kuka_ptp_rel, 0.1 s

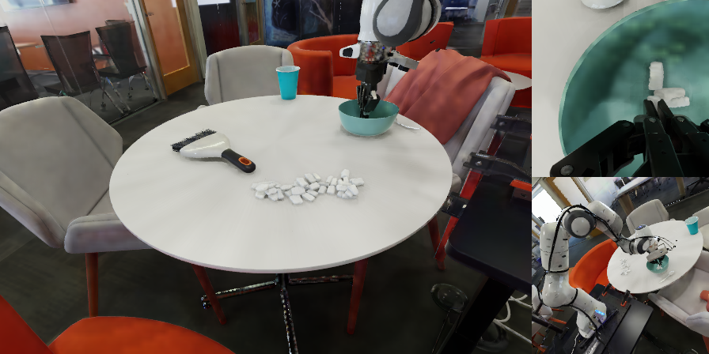R joints -29 43 9 -120 -21 161 -48, 533 -154 36, 0 0 -100, -70 71 0, 7. Camera 184 625 371, 60 -58 -55, -73 -68 -7

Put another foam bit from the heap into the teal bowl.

PTP_REL {A1 0.00, A2 -0.01, A3 0.00, A4 0.01, A5 -0.05, A6 0.00, A7 0.04}
GRIP(3.6)
